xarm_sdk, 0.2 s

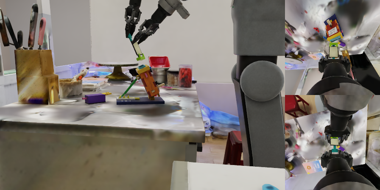R 514 -43 285, 20 -3 -98, 21 98 2, 34. L 480 -36 255, 67 -17 -72, 24 97 0, 53. Camera 256 1110 236, 17 -97 -18, -99 -17 0
right.set_servo_cartesian([514.0, -43.3, 285.2, 179.0, 11.5, 167.7])
right.set_gripper_position(280)
left.set_servo_cartesian([480.3, -35.5, 255.0, 179.7, 43.8, 165.8])
left.set_gripper_position(446)

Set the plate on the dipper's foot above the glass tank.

right.set_gripper_position(0)
left.set_servo_cartesian([477.9, -35.9, 251.3, 179.8, 43.7, 165.9])
left.set_gripper_position(108)
